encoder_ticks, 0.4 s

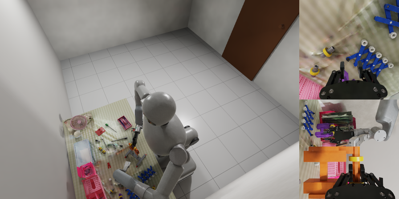R joints -11 68 -65 -109 -60 7 -48, 216 -100 233, 59 81 0, 6 -4 100, 15. L joints -64 28 97 -82 10 18 -71, 378 112 104, -7 -1 -100, -79 61 5, 28. Camera 327 463 1615, -26 -56 -79, -90 43 0
1919,2821,1305,803,1365,2125,1499,15,1319,2371,3151,1113,2167,2254,1242,28

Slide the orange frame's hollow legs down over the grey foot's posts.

1940,2806,1297,818,1308,2124,1517,0,1271,2392,3273,1074,2191,2121,1301,28
